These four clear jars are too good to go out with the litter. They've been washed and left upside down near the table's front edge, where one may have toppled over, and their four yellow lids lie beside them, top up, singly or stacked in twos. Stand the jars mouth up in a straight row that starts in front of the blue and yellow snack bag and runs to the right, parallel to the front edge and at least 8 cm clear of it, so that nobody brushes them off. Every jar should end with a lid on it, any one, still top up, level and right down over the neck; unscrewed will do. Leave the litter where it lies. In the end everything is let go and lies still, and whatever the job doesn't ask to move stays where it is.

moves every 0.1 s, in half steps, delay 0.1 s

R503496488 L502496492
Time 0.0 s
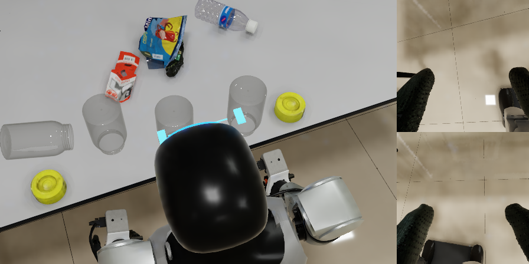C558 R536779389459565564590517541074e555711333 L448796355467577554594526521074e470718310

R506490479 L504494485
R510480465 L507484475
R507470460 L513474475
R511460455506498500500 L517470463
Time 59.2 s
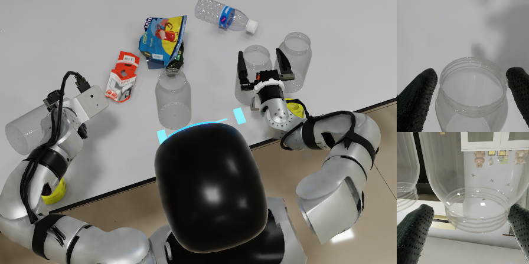C558 R534707429486502599401496487074e567682361 L432719398482570569547568443068e436675323

R490452455493494509500e525442501 L558434515548484441490
R493460459487492523500e526450495 L558432508544486440490
R507482477472492552500 L561440499539486436490
R512500493463492571500 L564444493538486434490
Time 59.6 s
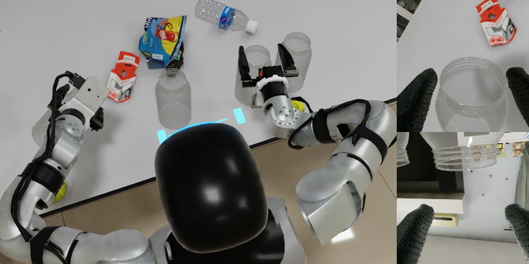C558 R533697423484501599402492484074e572673361 L441711400493554584574559468068e434679318

R513502504460496588500 L561456484534488433490
R516500509458500596500 L556464479531490434490e502546463
R521506500455506599500 L551474475528490439490e505546460
R523510494454510601500 L546480471525490443490
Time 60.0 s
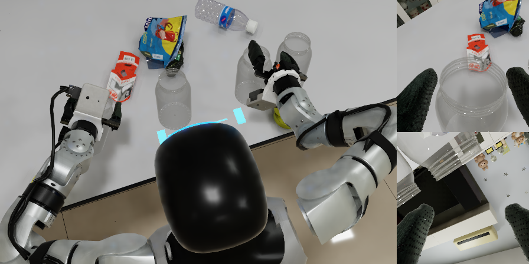C558 R538698423478517596421439493074e579671357 L452707396503538592595527486068e433685311

R521516483456516604500 L542480477523494457490
R523516477458520604500 L543484481518498466490
R524522476459526601500 L541490487514502479490
R523522479459530599500 L539496488511502484490
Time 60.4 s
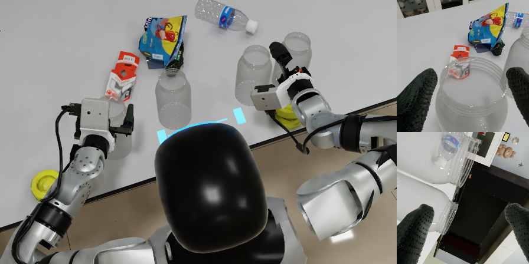C558 R544704420476530592470407523074e584672350 L458706392507528596600505492068e435692306

R523532484460536597500 L538502492507502490490
R525540484460540595500e512546466 L538506496504500495490
R527544487460548590500e505556468 L528506498
R528536489461554587500 L516504496
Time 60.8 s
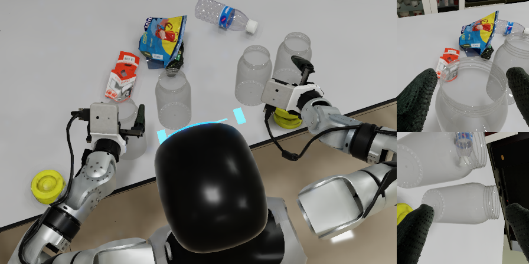C558 R549712415478541589530416546074e587678344 L464707392508524597600499492068e436695306

R518532488460558582500 L508502494
R516534482457562579500 L510502495
R503536474456566575500 L508502494
R501536469453568570500 L507502496
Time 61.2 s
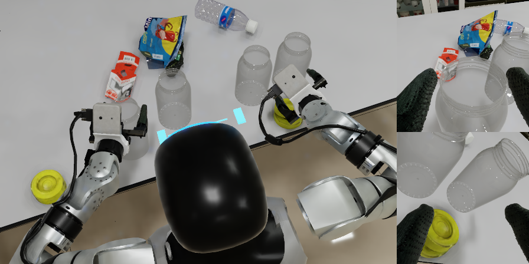C558 R552718414487553584580455540074e584688341 L464707392508524597600499492068e437695307

R498532470460560559500 L507500496
R499528473465552548500 L505500497
R502534478476534533500
R505536483486520521500
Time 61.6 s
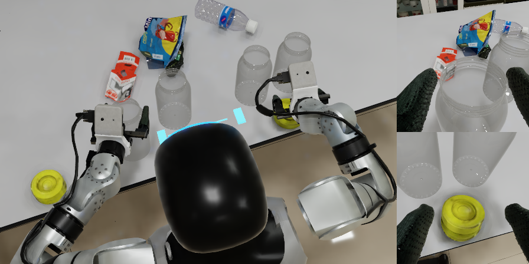C558 R553723410497567574599493511074e576698341 L465707391509524597600499491068e437695306

R501526488493508509500
R491510493498500506500
R488502497
R487502496
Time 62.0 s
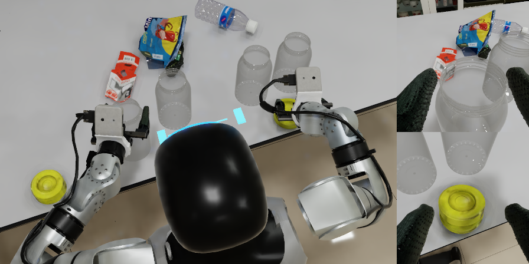C558 R555727408498571571600500503074e575700340 L465707391509524597600499491068e437696306

R488502497
R488502497
R488502497
R492500498
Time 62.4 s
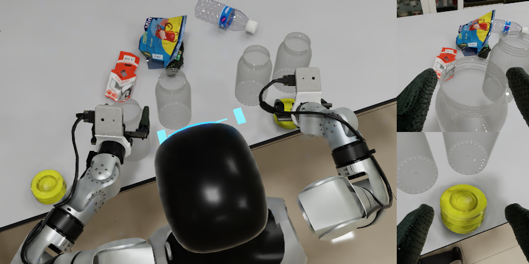C558 R555727408497571571600500503074e575700340 L465707391509524597600499491068e437696306

R494498498
hold
hold
hold
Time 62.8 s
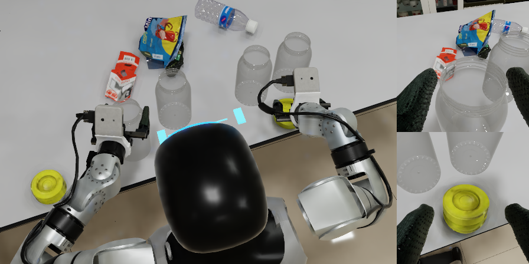C558 R554727408497570571600500505074e575700340 L465707391509524597600499491068e437696306

hold
R498528506490498499500 L514498496502500499490
R496554513480496498500 L530496490503500497490
R499562525480498498500 L557494481505502497490
R508554531487502496500 L574496475
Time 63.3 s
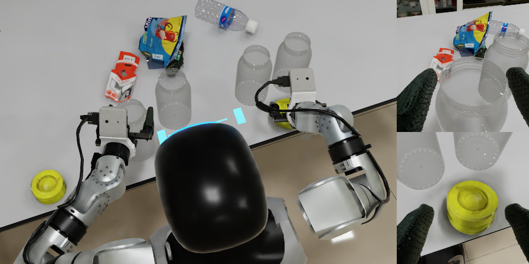C558 R552732409494575566600502507074e574700342 L469706390509522597600497492068e438697307

R508538529495502496500 L591500478499506502490
R507528527 L598502484497506503490
R506514516 L602502498499506504490
R505504510 L602506508498504506490
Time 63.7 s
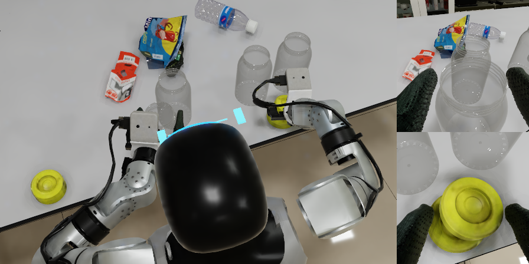C558 R552738413494578563600502507074e572698346 L483705388511521597599496489068e443702312

R503500505 L597512526498502508490
R503500503 L591514539496498507490
R503500503501500498491 L583516553496492507490
R503500503501500498491 L572514567496488507490
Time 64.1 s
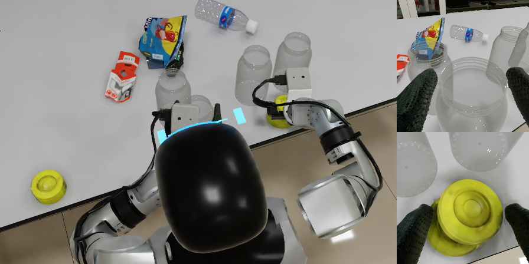C558 R552739414495578563600501507074e571698347 L501704392513520597599496487068e456707324

R504500501501502498482 L553514578498482508490
R504500501501502498482 L535512587498478506490
R502488501500500500482 L506514587498476506490
R500480500500500500491 L495510584499480504490
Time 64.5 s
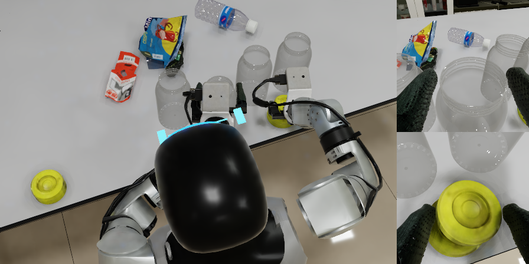C558 R552738415495577563600501507069e571698347 L512706406502522598600498499068e473704335

R499470498499500502491 L480508571499484504490
R494464498501500502491 L479508560501488502490
R494474500 L481506544501494502490
R494484500 L490502535
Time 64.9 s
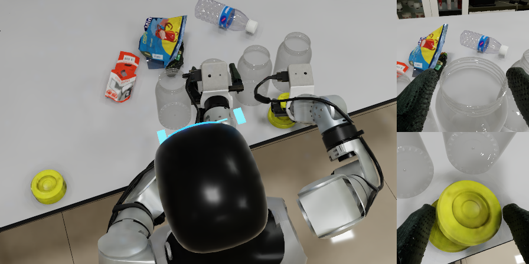C558 R554735414498578563600499506069e572698347 L508708418491523597600499510068e480699339

R495490503 L498496520
R495492503 L508494509
R495492503 L512492501
R495492503 L512488501
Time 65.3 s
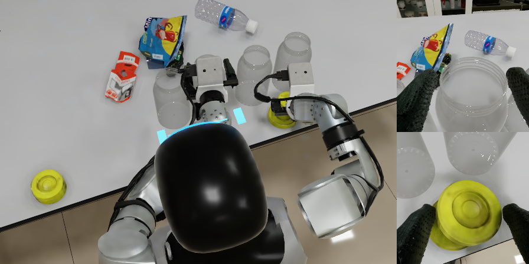C558 R554734414498578563600498506069e572697348 L506709422489523597599499512068e481697340

R495494503 L512490501
R498496501 L513490499
L510492501
L508494500
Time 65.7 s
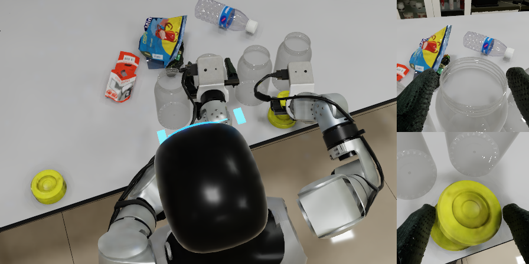C558 R553734414496578563600500506069e572697348 L507708422490522597599499511068e481697340

L504496499
hold
hold
hold
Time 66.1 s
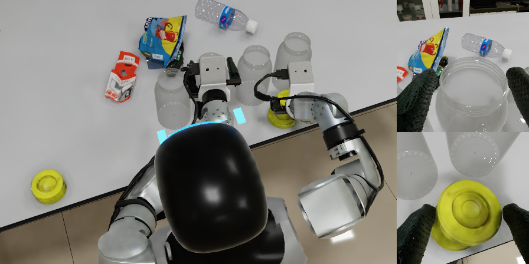C558 R553733414496577563600500506069e572697347 L508708422491522597600499510068e481697341

hold
R513500499504500499490 L498506499
R527498499507500496490 L498512499
R552500507515500490490 L498516499
R568500517521500483490 L496518501
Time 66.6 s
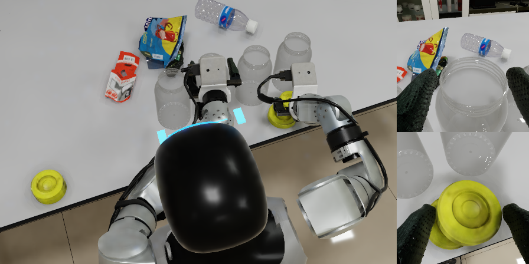C558 R556733414497576565600499506069e574697346 L508708422491521597600499509068e481697340

R579512531525500478490 L498512499498498499514
R578520541525500478490 L500508500500498500506
R572528539521502477490 L500506500500500500505
R563528535516504480490 L498506499
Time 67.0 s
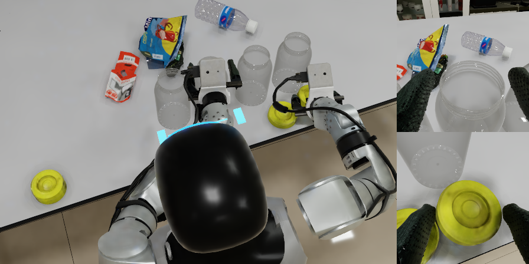C558 R568735419504567575599489505069e577696344 L508709422491521597600499510073e482698340

R541526524511502484490 L500500492
R523526513505500491490 L499496483
R512520501502500494514 L504482464
R507512498501500496506 L509474446
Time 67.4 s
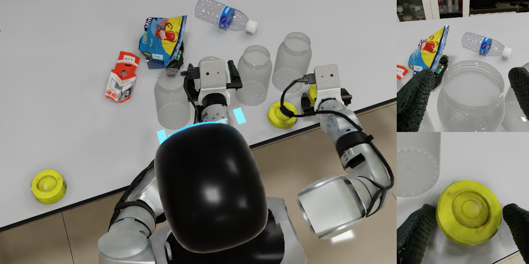C558 R574739423509561579598482503069e576696345 L507709420490520597600500510073e480699339

R501506498501500498505 L512464429
R503508497 L513458418
R503500488 L467460428499496498500
R503492482 L421466440499492498500
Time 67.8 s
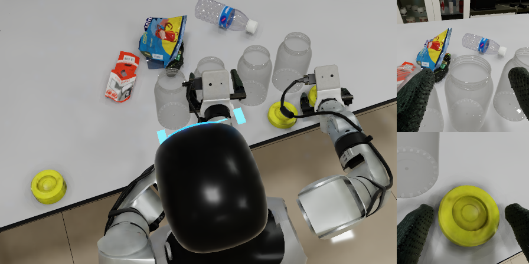C558 R574739424509560579598482503074e576697344 L508702409490520597600500510073e475703336

R498482479521508514500 L379484449497486497500
R499474481544516529500 L367498449495484496500
R498472487548516535500 L367522443493484494500e426532425
R502470492542512527500 L374536439493486494500e431530407
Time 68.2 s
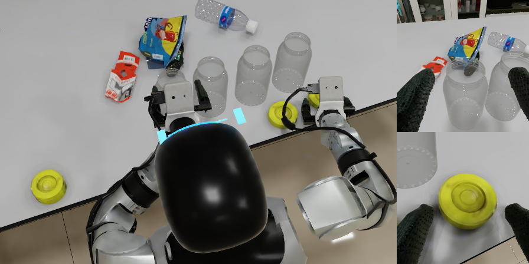C558 R574739419509555583599487498074e577699338 L490700400482522596598501518073e463706331

R502480499525506513500 L378544434493484494500
R501490498513502506500 L376540433495482496500
R502496499 L383542429494480492500
R503502497 L386546426492480491500
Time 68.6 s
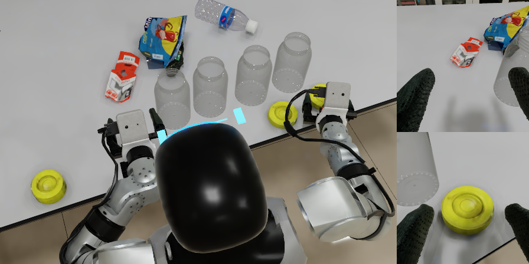C558 R574735419508539591600501490074e576703333 L465711386471529591595501530073e450709310

R501504496 L390544419494480492500
R501506496 L393544415493478494500
R503504497 L401538416495478495500
R502504499 L407528419499478498500
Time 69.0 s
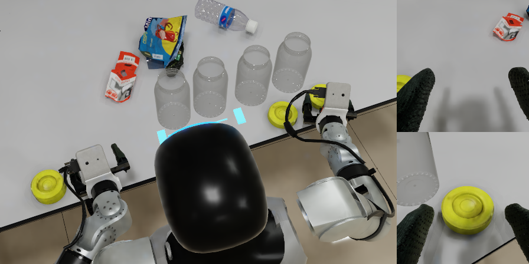C558 R574735419508539592600501491074e576703333 L447722370462539584591500541073e444704289

R501502498 L415522434500484500500
L419518450501488502500
L423514463501494504500
L424516466501496504500
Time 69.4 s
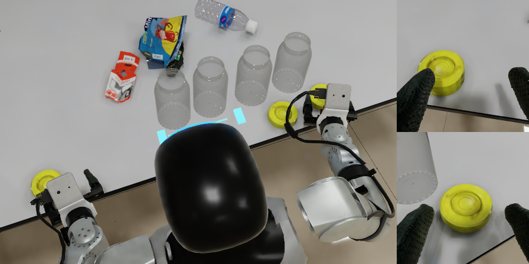C558 R574736418509540591600500490074e576703333 L434728359456541580587499549073e444698277

L446508478
L468502487
L485500494
L488502492
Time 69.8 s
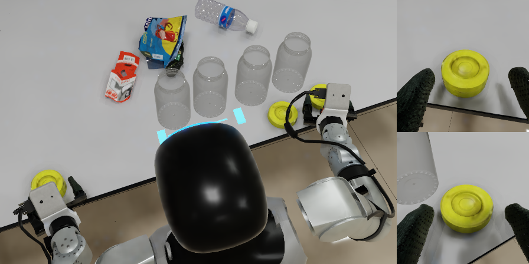C558 R574736418508539592600501491074e576703333 L427729356455539580587499549073e444695274

L488504490
L488502490
L491502493
L495502496
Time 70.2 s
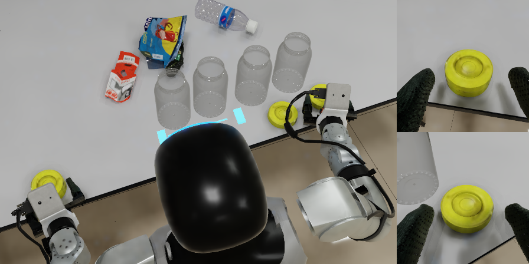C558 R574736418508539592600501491074e576703333 L426729356454539580587500550073e444695274

hold
hold
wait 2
R501516502487488501500 L497520512
R502532507475476501500 L491540523
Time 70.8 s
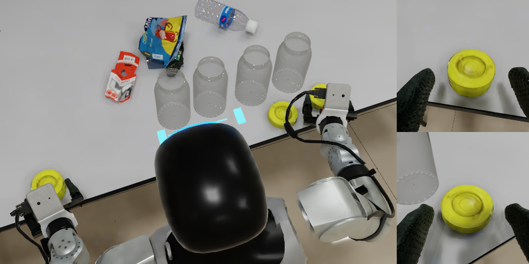C558 R574736418507540591600500492074e576702333 L426729356454539580587500550073e444695275

R503538520475480501500 L490550528
R502532530482488503500 L488548528
R502524530491496502500 L488532528
R508518523 L486522527
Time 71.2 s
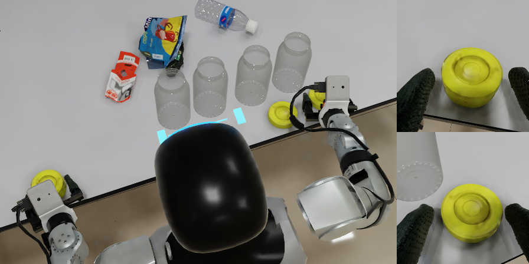C558 R573740423497549587600501503074e576700340 L423736361454539580586499551073e445700279

R509510511 L491514523
R503506505 L494512519
L499508510
L503506505
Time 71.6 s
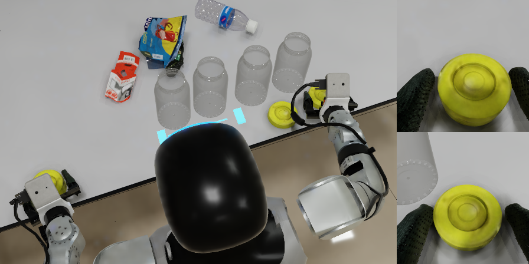C558 R575741425498550586600501502074e574699343 L421738365454539579586500551073e445703283

R499500504500500500494 L503504503500502500494
R499500504500500500494 L503502503500502500494
R499500502500500500488 L505500504500502500488
R499502502500500500488 L505500504500500500488
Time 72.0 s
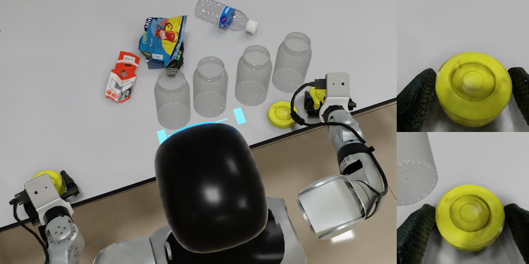C558 R575741425498550586600501502069e574699343 L420738365454540579586500550069e445703284

R500480500500500500488 L514484510500504500488
R500460500500500500494 L524468517500508500494
R511446484499500502494 L550456535500516500494
R527442470501502504494 L568450553501522498494
